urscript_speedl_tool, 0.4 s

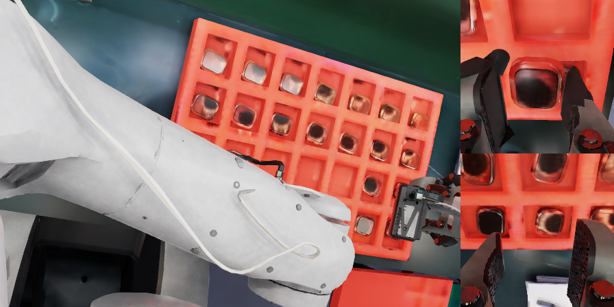R 562 586 -142, 0 100 0, 23 0 97, 39. L 264 648 -128, 8 100 1, -28 4 -96, 30. Camera 709, 40 91 -9, 92 -40 0

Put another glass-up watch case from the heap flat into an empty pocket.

speedl(in_tool([0.000, -0.001, 0.000, 0.00, 0.00, 0.00]), a=5) # right
rq_move(172) # right
speedl(in_tool([0.066, 0.013, 0.012, -0.03, -0.13, -0.13]), a=5) # left
rq_move(220) # left
